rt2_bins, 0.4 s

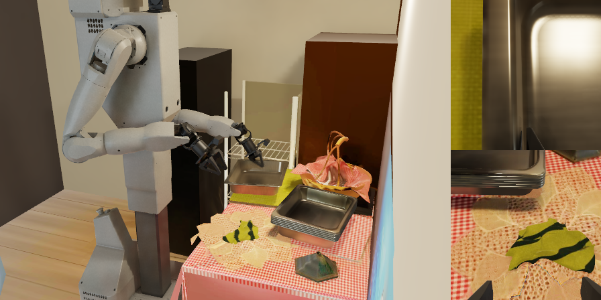R 405 -145 238, 78 -12 -62, -15 -99 0, 59. L 464 346 77, 58 -2 -81, 3 -100 5, 3. Base. Camera 890 -1651 900, -28 90 -34, 95 30 0

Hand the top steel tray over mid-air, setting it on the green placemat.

0 128 128 128 128 128 128 84 134 147 118 130 133 130 255 128 128 128
